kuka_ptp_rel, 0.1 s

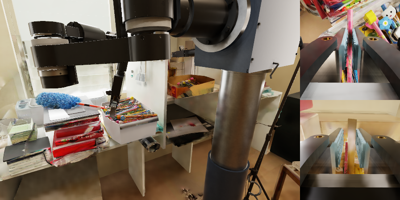R joints -14 54 -107 -7 83 93, 646 -261 421, 97 -21 -12, -21 -98 2, 17. L joints 6 51 -89 108 -90 73, 450 308 173, 14 20 -97, 83 -56 1, 6. Camera -302 599 517, 78 -54 -33, -57 -82 0

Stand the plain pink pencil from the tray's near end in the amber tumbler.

R: GRIP(16.3)
L: PTP_REL {A1 -0.38, A2 0.85, A3 0.42, A4 0.20, A5 -0.58, A6 -0.38}
L: GRIP(2.3)
